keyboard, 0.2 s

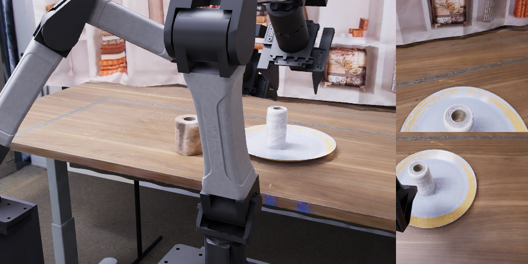R 188 237 931, 32 70 64, 90 -1 -44, 74. L 145 306 1120, 64 32 70, 74 -1 -68, 74. Camera 460, 0 33 94, 100 0 0

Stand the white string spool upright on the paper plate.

L> r1 x1
